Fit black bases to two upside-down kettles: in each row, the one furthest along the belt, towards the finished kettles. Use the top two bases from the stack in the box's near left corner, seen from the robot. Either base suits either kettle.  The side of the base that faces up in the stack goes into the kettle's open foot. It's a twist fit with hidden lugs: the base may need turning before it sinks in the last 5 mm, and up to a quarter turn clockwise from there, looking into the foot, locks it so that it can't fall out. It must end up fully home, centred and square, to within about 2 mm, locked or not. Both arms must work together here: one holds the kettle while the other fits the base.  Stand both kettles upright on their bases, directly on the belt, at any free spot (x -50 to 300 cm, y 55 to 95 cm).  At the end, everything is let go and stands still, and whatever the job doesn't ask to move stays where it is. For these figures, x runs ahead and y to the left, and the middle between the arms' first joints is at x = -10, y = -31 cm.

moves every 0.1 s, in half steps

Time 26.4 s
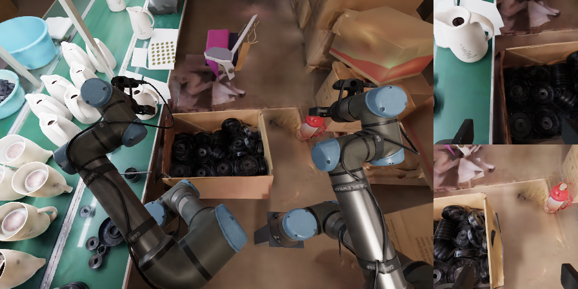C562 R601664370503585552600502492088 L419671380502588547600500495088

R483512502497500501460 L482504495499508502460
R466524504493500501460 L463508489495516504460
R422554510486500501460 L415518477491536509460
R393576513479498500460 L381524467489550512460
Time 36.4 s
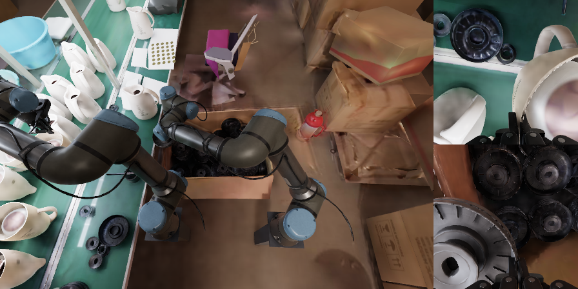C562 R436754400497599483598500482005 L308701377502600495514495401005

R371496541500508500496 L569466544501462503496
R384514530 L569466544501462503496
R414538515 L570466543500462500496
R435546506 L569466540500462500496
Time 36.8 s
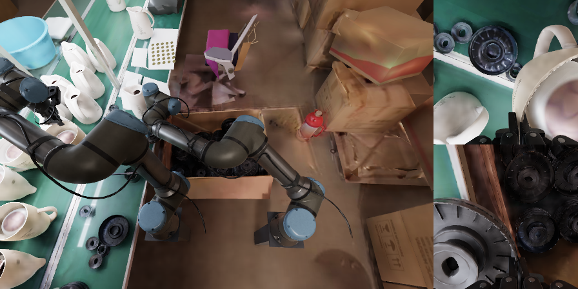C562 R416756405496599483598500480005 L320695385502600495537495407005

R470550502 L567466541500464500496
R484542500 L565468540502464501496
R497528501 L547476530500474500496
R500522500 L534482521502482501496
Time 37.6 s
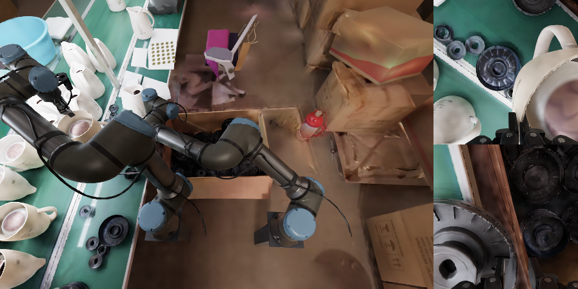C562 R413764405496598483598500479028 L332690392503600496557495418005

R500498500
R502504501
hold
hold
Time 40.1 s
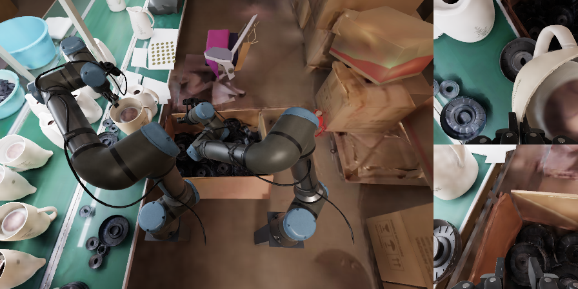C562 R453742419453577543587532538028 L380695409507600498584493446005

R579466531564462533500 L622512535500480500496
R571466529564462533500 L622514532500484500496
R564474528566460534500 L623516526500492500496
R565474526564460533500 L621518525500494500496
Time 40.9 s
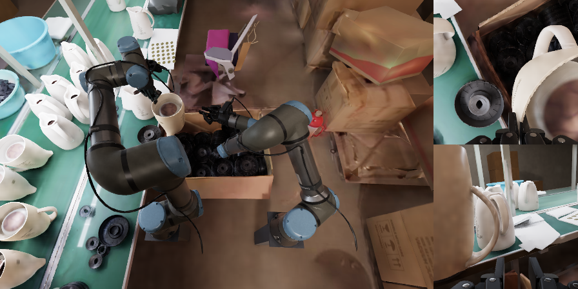C562 R475729430411508544545506589028 L423701419507600499590493457005

R491492525526482514500 L583512515
R470498527514492508500 L560510512
R460504519 L524502506
R470506513 L512500502
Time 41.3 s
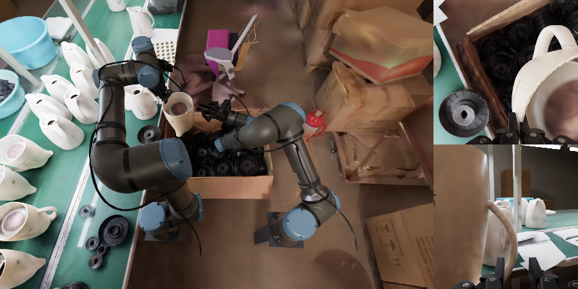C562 R471727434408499540540500592028 L432703421507600498591493458005

R485508506
R492506502
R497506501
R498506499
R500506500
R500506500
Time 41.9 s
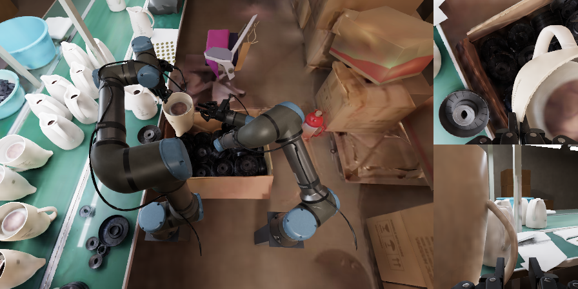C562 R470728434408500540540500592028 L432703421507600498591493458005

R500504500
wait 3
R491500504
R483500507
R463498514502502501500
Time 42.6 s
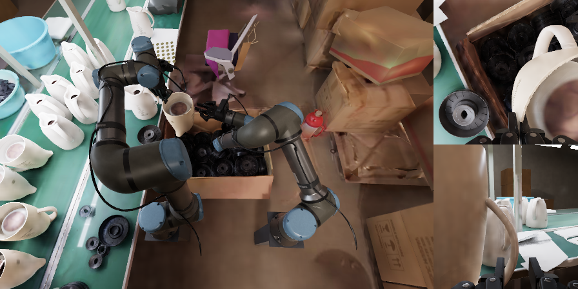C562 R468728435408500540540500592028 L432702421507600499591493458005

R452498517504504502500
R446498521
R451500519
R465500515
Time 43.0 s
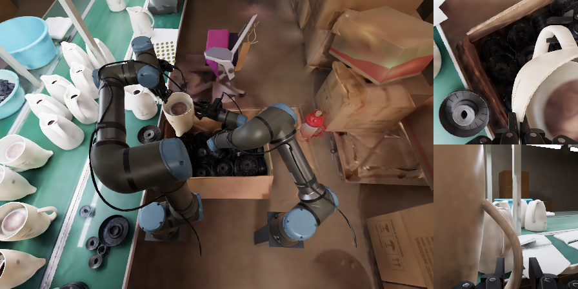C562 R459728438409498541541499591028 L432702421507600499591493458005

R476500510
R491500504500500500472
R495498502500500500472
R498498499500500500474
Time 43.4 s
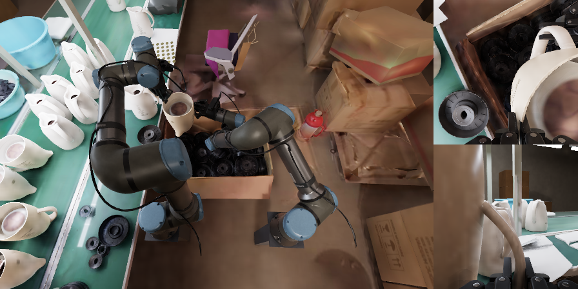C562 R457728439409499541541499591014 L433702421507600499591493458005

R499498502500500500486
R500498500500500500486
R500498500500500500486
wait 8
L499500502500500500526
L499500502500498500526
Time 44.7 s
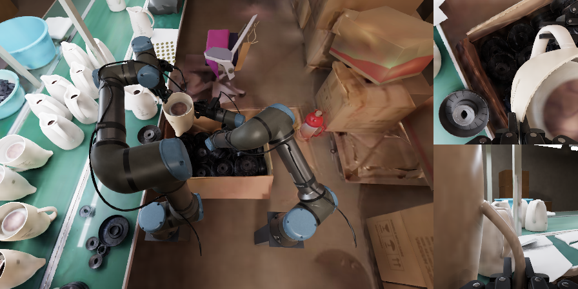C562 R457728439409499541541499591013 L432702421507600499591493458011

L499500502500498500526
R500500500500500500488 L502502501500498500514
R500500500500500500486
R500500500500500500486
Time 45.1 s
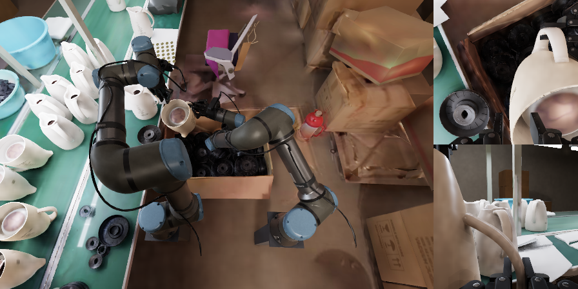C562 R457728439409499541541499591014 L432702421507600499591493459031

R500500500500500500486
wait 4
L500490500
L498478499
L496452500500494500500
L494434499500486500500
R498496499509500496490 L493426496501454503526
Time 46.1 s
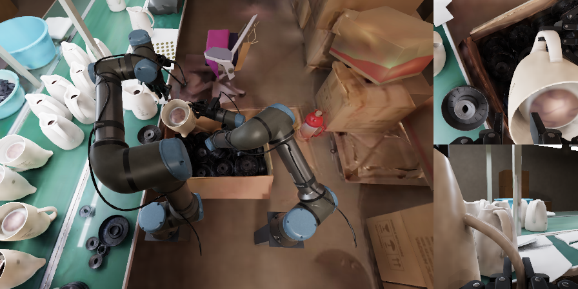C562 R457728439409499541541498591014 L432695421507600499593493465031

R497492496519500490490 L493434492500430504526
R495482488544502478490 L494442490499404506525
R492476482560504469490 L494444490497400505512
R489470478575506463490 L492446489497394505500
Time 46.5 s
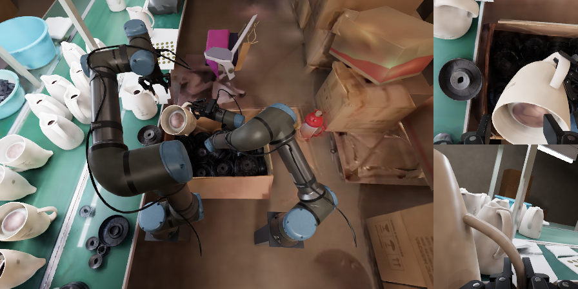C562 R456725437409500542540468586014 L431685419504600500598496521057

R488468480578506461490 L492444489497394505500
R489468478581506460490 L498450492499392506500
R489468478581506460490 L503454495498392508500
R489468478579508459490 L522476505499394511500
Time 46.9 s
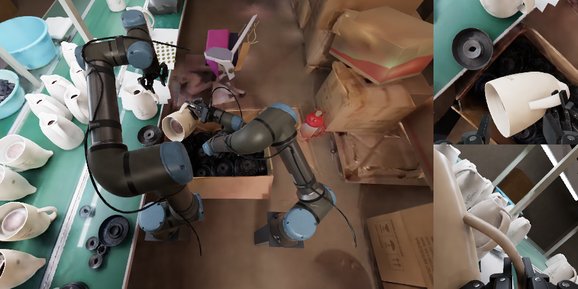C562 R454719433411500546529423557014 L431676418500600500563500577057

R489466478579508459490 L536490517497394514500
R490466476580508457490 L552510526498396517500
R489468478578506456490 L554512530498396517500
R489468478579506454490 L556516531498396517500
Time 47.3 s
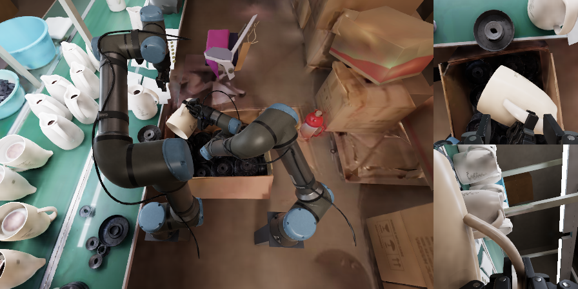C562 R453714429413500550506401511014 L440678422491599495503505600057

R489468478578506453490 L555514532496394516500
R491472479578506453490 L558514531495394518500
R492474482578506453490 L559516530495396518500
R493480487578504453490 L558522531497412514500
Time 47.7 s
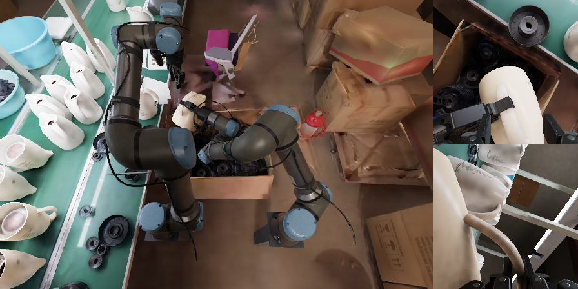C562 R451709426415500553477410464014 L450681428487598485441504580057

R496484491577504451490 L554528531498428512500
R498490495573502453490 L552540530499460506500
R500494496570502454489 L551548528500480504500
R499498497552500467489 L539540521
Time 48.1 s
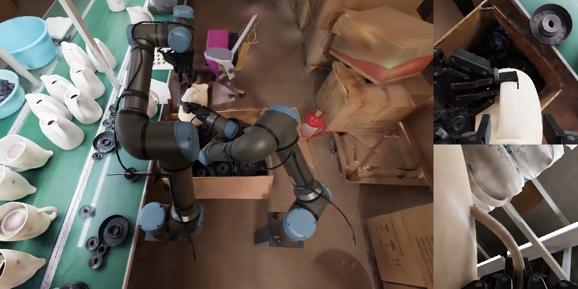C562 R451707425416500555455444431011 L460688433487597481422502563057

R498502499537500477489 L528528515
R498502499516500491490 L511512508
R498502499507500495490 L504506505
hold
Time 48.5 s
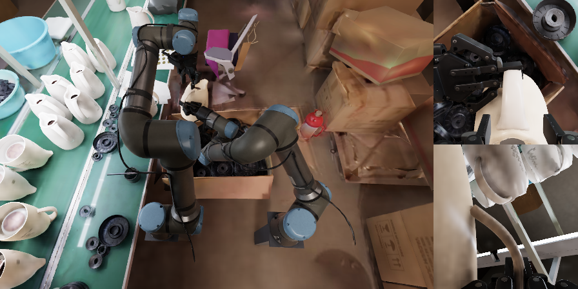C562 R451707425416500555451456425011 L462690435487597481422502563057

hold
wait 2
L499506497499500502500
L500516496495500504500
L499536493493502508500
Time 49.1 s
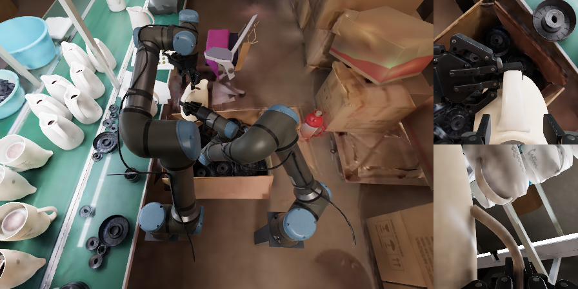C562 R451707425416500555451456425011 L462692434485597480422501563057

L499550490490504510500
L497552489493502508500
L494546490497502505500
L495532493
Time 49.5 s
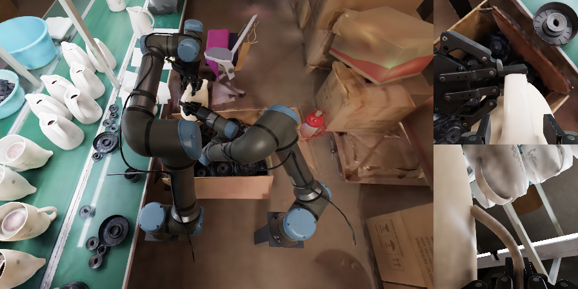C562 R451707425416500555451456425011 L461701433481595476423500564057

L495518493
L499506497500500500460
L499500497500500500460
L500496500500500500460
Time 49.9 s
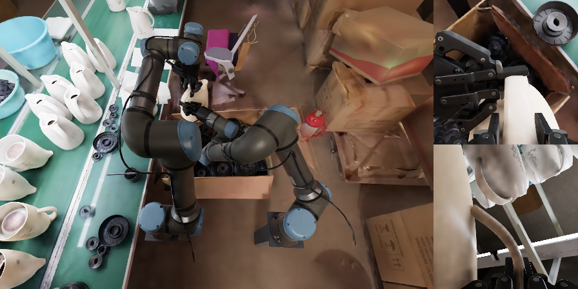C562 R451707425416500555451456425011 L461703432481595477423500564037

L498498499500500500461
L500500500500500500465
L500500500500500500465
L500500500500500500465
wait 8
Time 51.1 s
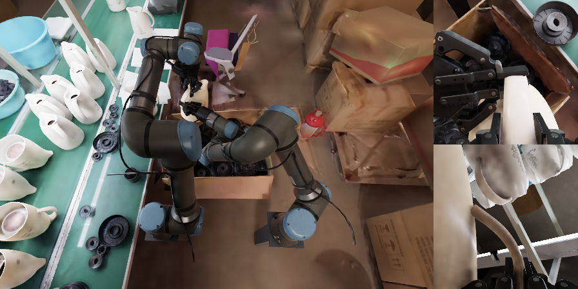C562 R451707425416500555451456425011 L461703432481595477423500564036

R500500500500500500517
R500500500500500500517
R500500500500500500517
R499502502500500500507
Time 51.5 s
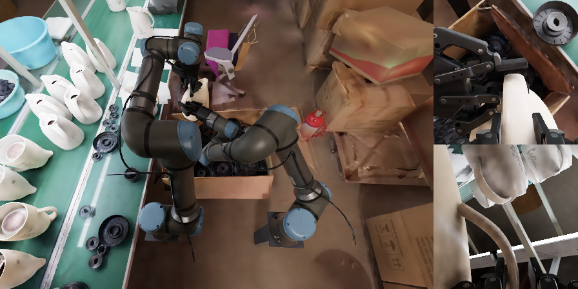C562 R451707425416500555451456425028 L461703432481595477423500564035

hold
hold
R502506501
R502506501
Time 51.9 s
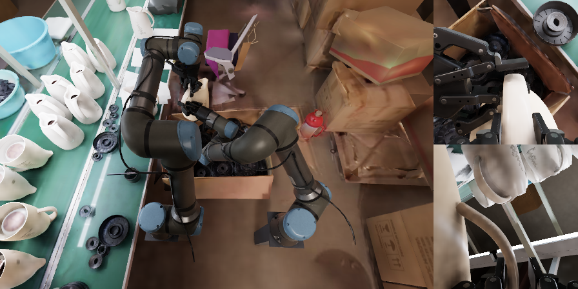C562 R450707425416500555451456425028 L461703432481595477423500564035

R502504501
hold
hold
R507502495
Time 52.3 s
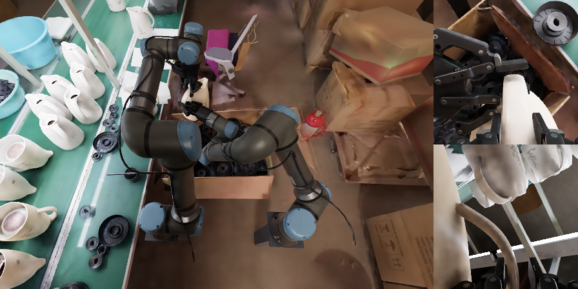C562 R451707425416500555451456425028 L461703432481595477423500564035

R516502491
R536502476
R550494466497500501500
R551508461476502507512 L491498495500496500490
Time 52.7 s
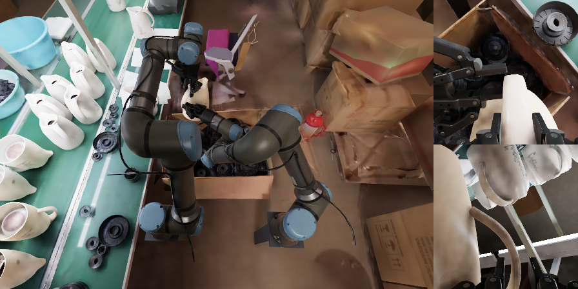C562 R457709421416502555450455426029 L461703432481595476423500564035

R541518466453504515512 L480498491500494500490
R523542474420510525511 L455496478503488499490
R511550476404512530500 L441492470505484498490
R502560480392512532500 L424490463506478497490
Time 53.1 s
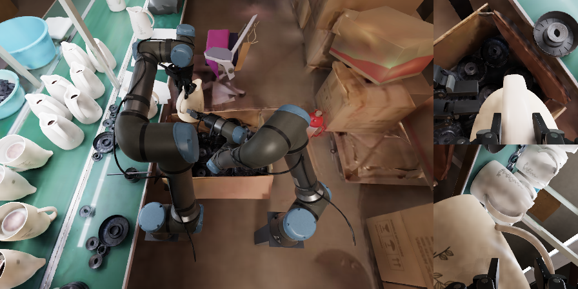C562 R462717416419517556456419461040 L453702428483596476419500558035

R502560480392512532500 L424490463506478497490
R503560479389512533500 L421492462506478497490
R503560479389514533500 L423490462506478497490
R492560482397512531500 L420490463506478497490
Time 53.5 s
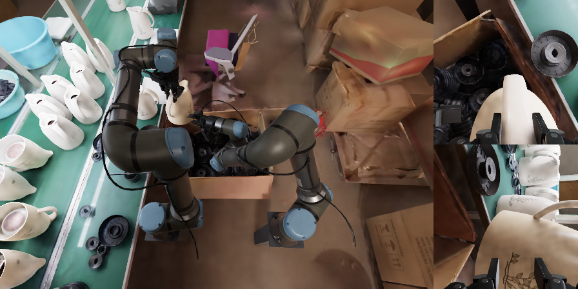C562 R462729413417536543474407527040 L438701421488597477411500546035

R479560484403510527500 L421490462506478497490
R454564489420508522500 L419498461505474498490
R438566489429508521500 L418502462505470498490
R421568491440508518500 L413510464503464499490
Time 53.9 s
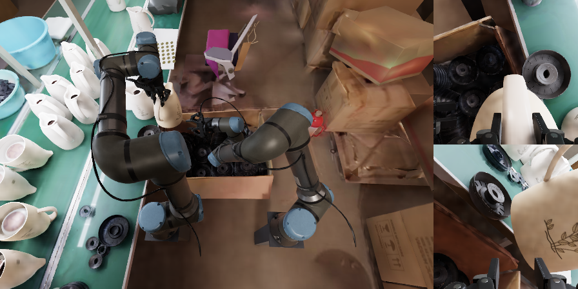C562 R454741411414542528489430570040 L424701414493597479405500531035

R419568490442506519500 L413514464503462499490
R416568491443506517500 L411518463500460500490
R416568491443506517500 L411518463502460501490
R416566491443506517500 L413516464500460500490
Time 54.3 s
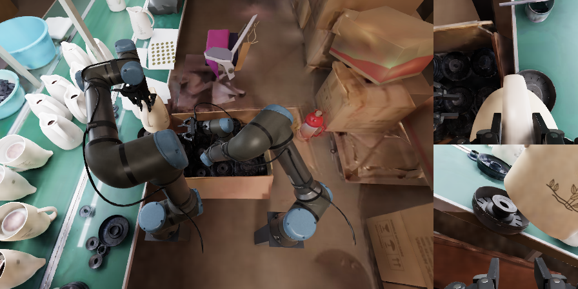C562 R440753410410541517498458591040 L408705408498597478400500507035

R416568491443506517500 L416518466502460501490
R421564491443506517500 L438512476501470498490
R422562489446506516500 L457508483502478501490
R443544492459504512500 L481502492501492498490
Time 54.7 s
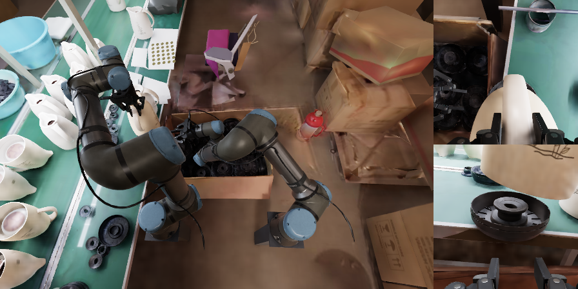C562 R426765408407536508505492600040 L397707403502597478401500489035

R458530493473502508500 L493500496
R481510497489500503500
R488504496
R497498496
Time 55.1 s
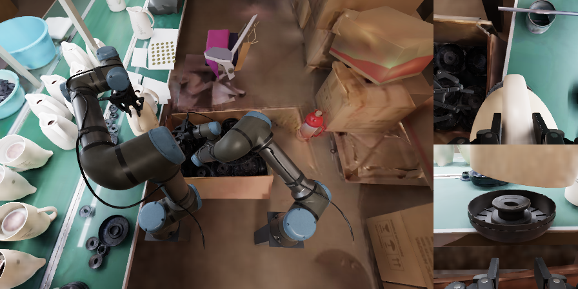C562 R423768408406535505506500600040 L396707403503597478401500488035

R497496496
R496496498
R496496498
R498496499
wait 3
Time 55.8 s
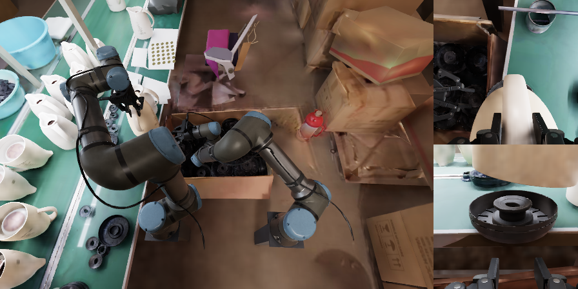C562 R423768408406535505506500600040 L396707403503598478401500489035

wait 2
R489506499 L497506501
R481514497 L495510502498500499490
R461530492 L490518501495500497490
R451542489 L488524501492500493490
R446538491 L487528502492500493490
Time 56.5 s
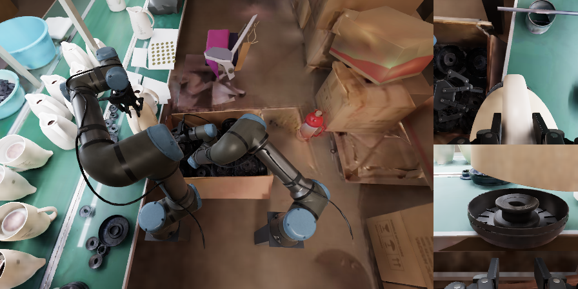C562 R416772407406534505505500600040 L395710403505597475401502488035

R451530494 L487528502492500493490
R458516498 L489528503494500494490
R464510499 L490528501494500494490
R479500500 L496530500
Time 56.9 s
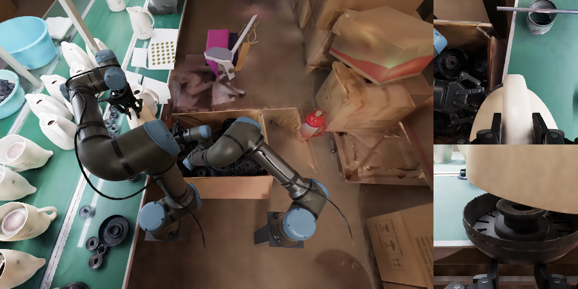C562 R408774406406534505505500600040 L393714404508596472401505488035

R491498500 L497532496
R498496499 L501532485507500499490
R498492499 L502532476513500500490
L506530464520500502490
